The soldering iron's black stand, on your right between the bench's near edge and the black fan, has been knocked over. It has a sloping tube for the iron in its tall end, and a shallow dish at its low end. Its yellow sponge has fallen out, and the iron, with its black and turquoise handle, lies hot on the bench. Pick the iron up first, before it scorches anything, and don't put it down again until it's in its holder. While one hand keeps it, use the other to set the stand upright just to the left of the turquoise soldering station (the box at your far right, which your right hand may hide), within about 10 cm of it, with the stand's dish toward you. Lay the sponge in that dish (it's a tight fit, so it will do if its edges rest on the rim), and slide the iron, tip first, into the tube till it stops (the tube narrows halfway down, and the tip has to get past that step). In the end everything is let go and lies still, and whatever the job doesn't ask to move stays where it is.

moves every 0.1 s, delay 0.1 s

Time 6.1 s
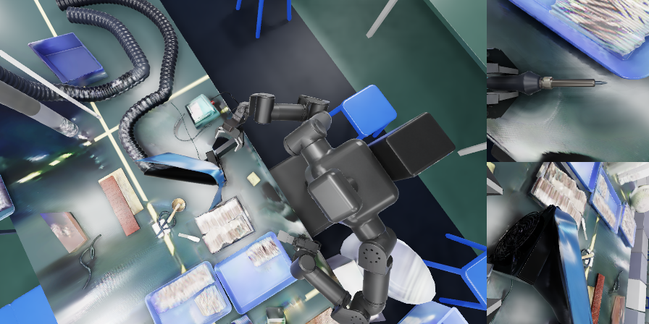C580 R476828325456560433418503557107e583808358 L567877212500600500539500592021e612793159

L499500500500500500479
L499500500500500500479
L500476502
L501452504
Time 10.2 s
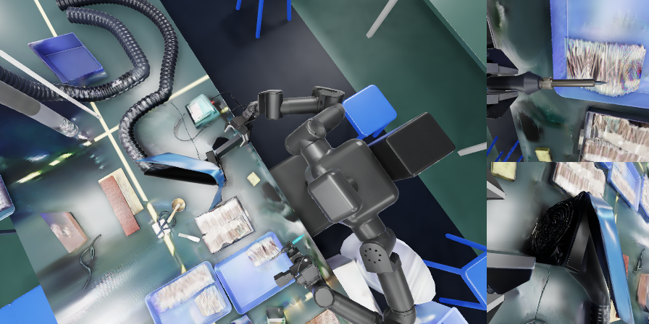C580 R485839337449568447429502571101e597793363 L551843212482588543445455570021e632771151

R509509508502503498500
R509510509502504498500e508485506
R508509509502504498500e506481510
R510510509502503497500
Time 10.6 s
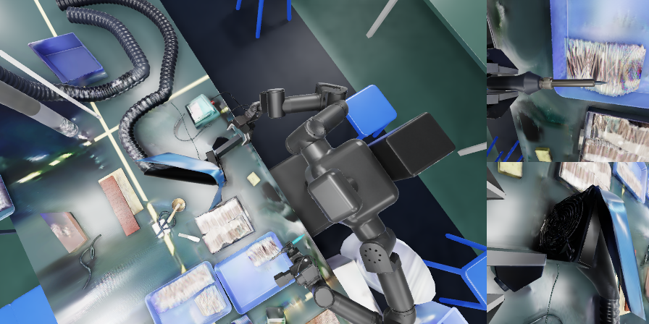C580 R488842340448571452433502574101e600789365 L551843212482588543445455570021e632771151

R509509508502503498500
R507508507502503499500e504485507
R506507507501502499494e502481512
R508507507502501498494
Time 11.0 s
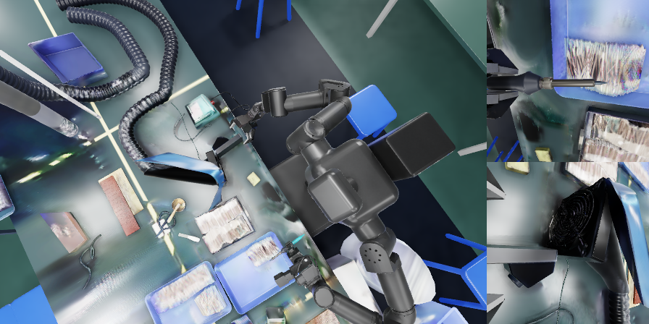C580 R490845343447572455436501577099e602784367 L551843212482588543445455570021e632771151

R506507506502502498495
R505505504
R504504504501502499500e499483511
R504505504e497479514
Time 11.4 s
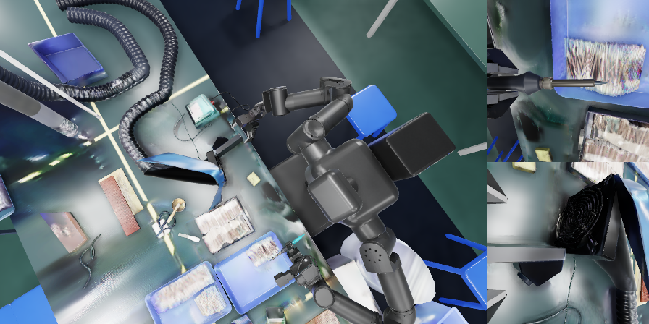C580 R491846345447574458439501579095e602780369 L551842212482588543445455570021e632771151

R506506504501500498500
R505505504501501498500
R503503503
R503502502500501500500e497485509
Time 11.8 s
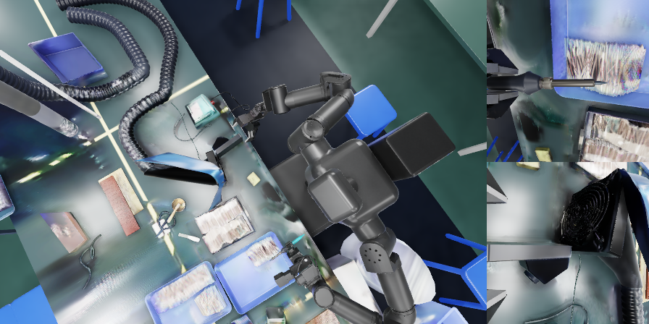C580 R493848346448575460439501579095e601775372 L551842212482588543445455570021e632771151

R503503502500502500500e496482511
R506505504
R505504502501501498500
R503503503
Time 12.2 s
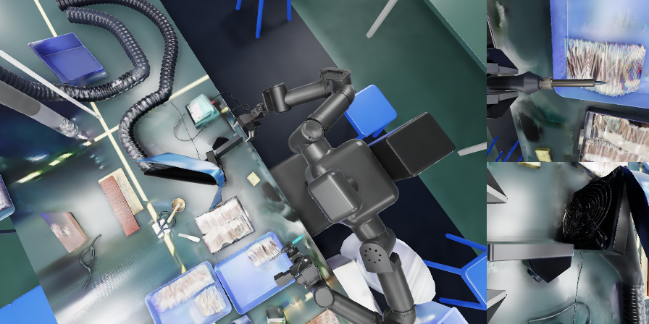C580 R494849347447576461441500581095e600771375 L551842212482588543445455570021e632771151

R503502502e496488507
R503503502e495486509
R505505503501501499500
R504504503
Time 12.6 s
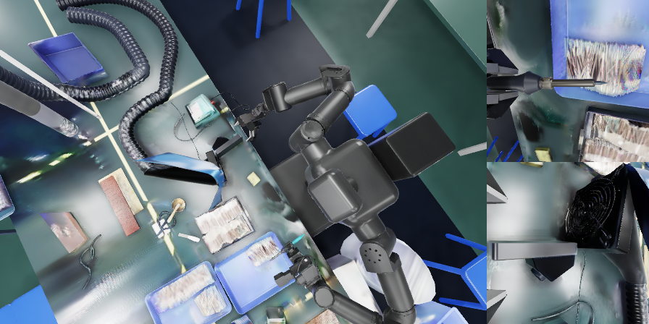C580 R495850348447576462442500581095e599768377 L551842212482588543445455570021e632771151

R502502501e496491505
Re495492506
R502501501
hold
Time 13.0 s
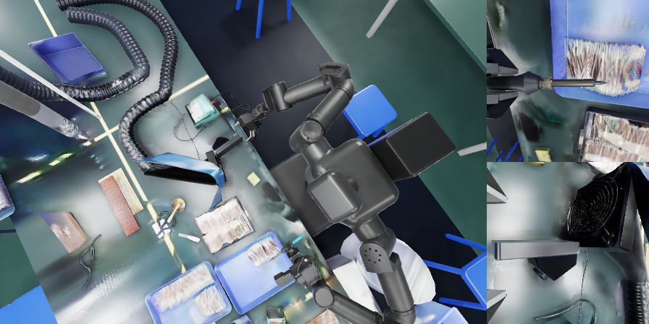C580 R495850349447576463442500582095e599766378 L551842212482588543445455570021e632771151

hold
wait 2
R498505499499500498477
R494510498498499498477
R492512497497499498484
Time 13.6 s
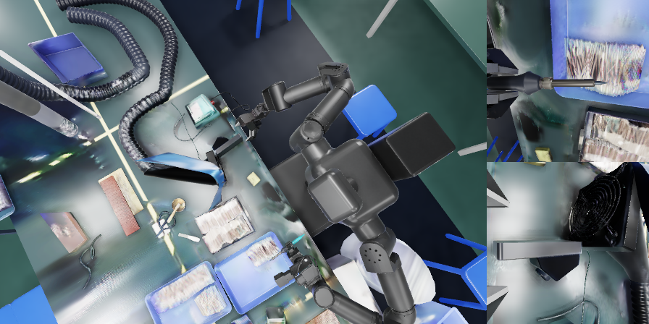C580 R495852349449577462442502581075e597767378 L551842212482588543445455570021e632771151

R492513497497499498500
R492512497497499498500
R493511497497499498500
R494510497497499498500
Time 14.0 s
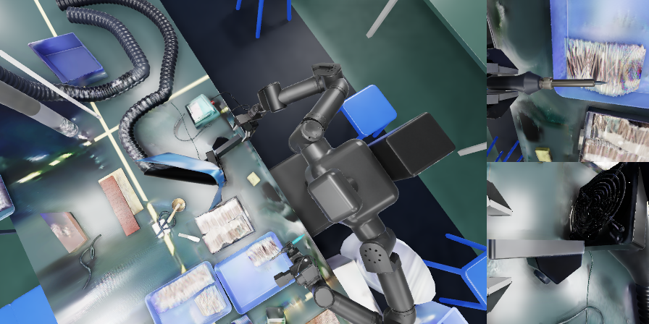C580 R492857348451577458441507581072e592771380 L551842212482588543445455570021e632771151

R496506498
R496504497499499500494
R496505495499499500494
R495506495
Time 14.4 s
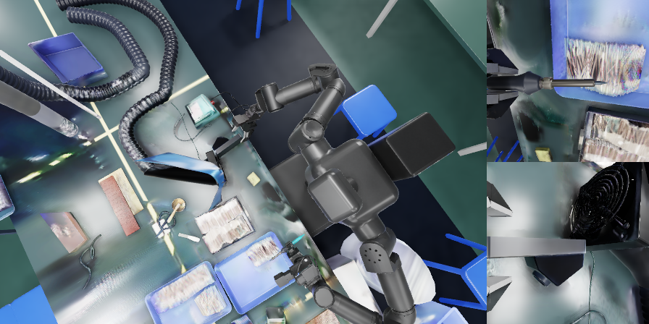C580 R490860347453576456441509580067e590774381 L551842212482588543445455570021e632771151

R496506496
R496506497
R496505497
R496504497
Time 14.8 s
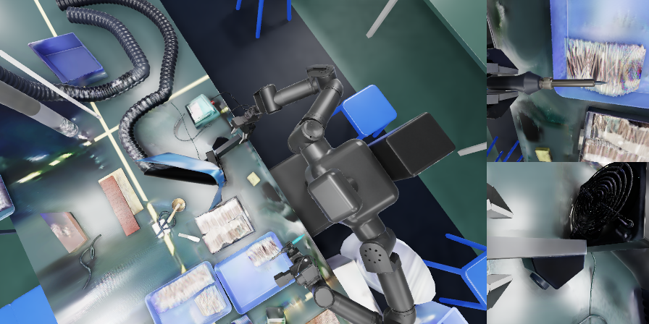C580 R489862346453576456440510580067e588776381 L551842212482588543445455570021e632771151

R497503497
R497503498
R497503498
R497503498
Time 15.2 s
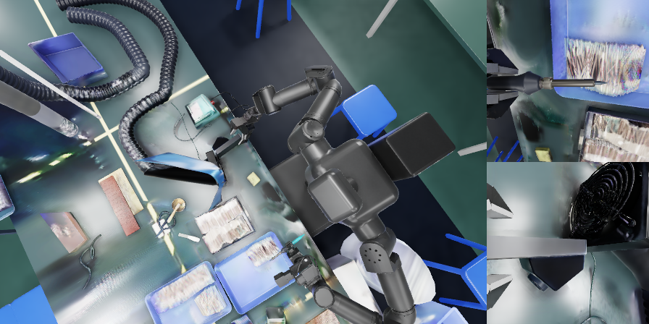C580 R488863345453576456440510580067e587777381 L551842212482588543445455570021e632771151

R497503497
R497503498
R497503498
R497504498
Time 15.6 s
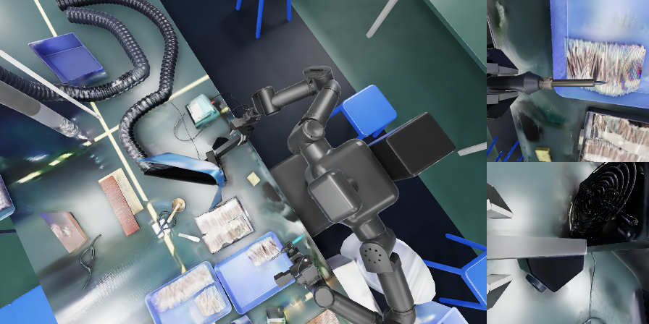C580 R487865345453576456440510580067e586778381 L551842212482588543445455570021e632771151

R498504498499500499500
R498503498
R497503497
R498502497
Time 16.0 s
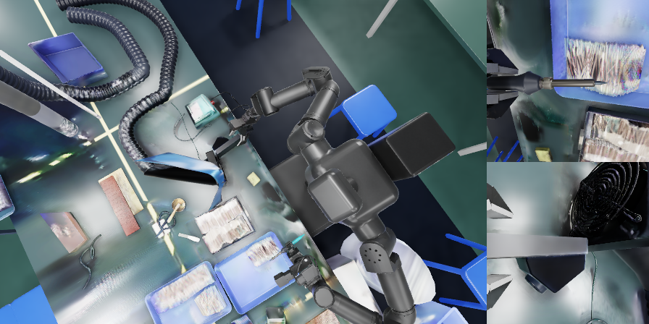C580 R487866344453576455441511580067e585779381 L551842212482588543445455570021e632771151

R499501499
hold
hold
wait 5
R500500500500500500460
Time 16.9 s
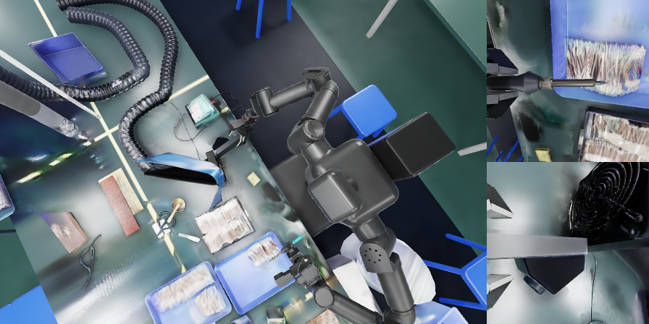C580 R486866344453576455441511580067e584780381 L551842212482588543445455570021e632771151

R500500500500500500460
R500500500500500500460
R500500500500500500465
R500500500500500500472
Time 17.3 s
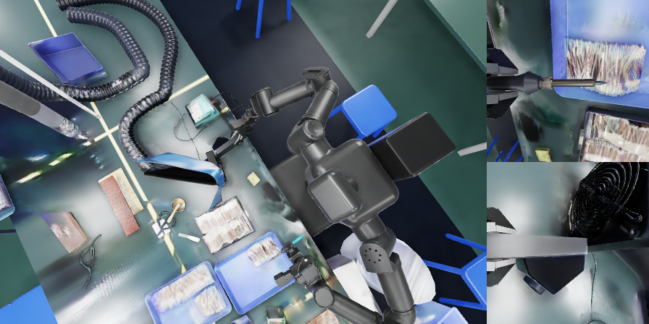C580 R486866344453576455441511580029e584780381 L551842212482588543445455570021e632771151

R500500500500500500472
R500500500500500500473
R504489506
R509478513501500501490
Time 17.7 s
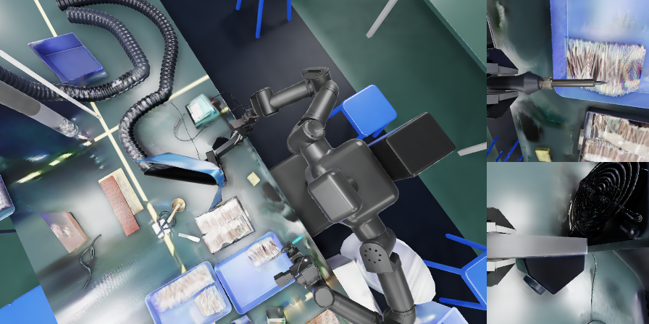C580 R487865344454576455440511579027e586778381 L551842212482588543445455570021e632771151

R507480516507502505474
R500485512512503510474
R497490509513503511475
R495493509512503511490
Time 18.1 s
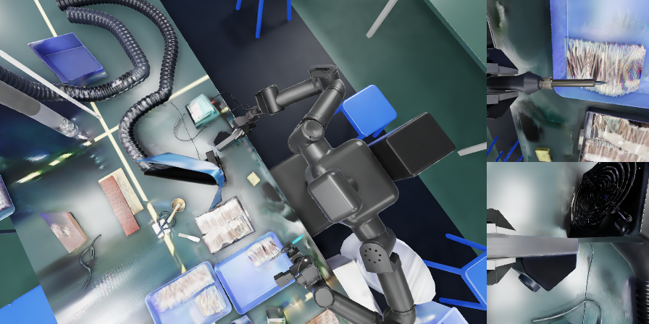C580 R488859351444576469443492582026e592774379 L551842212482588543445455570021e632771151

R493496510512503510490
R492497509512503510490
R494498504507501506490
R494499501507501507490
